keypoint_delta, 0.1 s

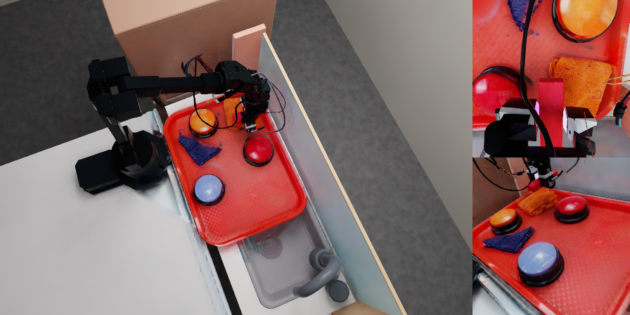R 28 742 324, 0 100 -1, -31 1 95, 25. Camera 831, 0 96 27, 100 0 0

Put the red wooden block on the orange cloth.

R493520528496501512500500487
